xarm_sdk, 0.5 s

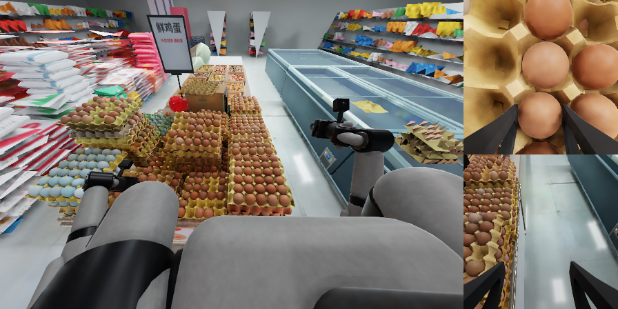R 546 -319 421, 91 -7 -41, -8 -100 0, 60. L 401 541 162, 47 -2 -88, -3 -100 0, 40. Base. Camera 62 62 738, 70 0 -72, 1 -100 1
right.set_servo_cartesian([546.4, -318.6, 420.5, -179.6, -65.7, -4.8])
right.set_gripper_position(563)
left.set_servo_cartesian([401.4, 540.7, 161.7, 180.0, -28.1, -1.8])
left.set_gripper_position(377)
base.move(0.0, 0.0, 0.0)

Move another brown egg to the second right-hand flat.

right.set_servo_cartesian([546.4, -318.6, 420.6, -179.6, -65.7, -4.8])
right.set_gripper_position(564)
left.set_servo_cartesian([405.9, 533.7, 225.8, 180.0, -28.5, -1.4])
left.set_gripper_position(330)
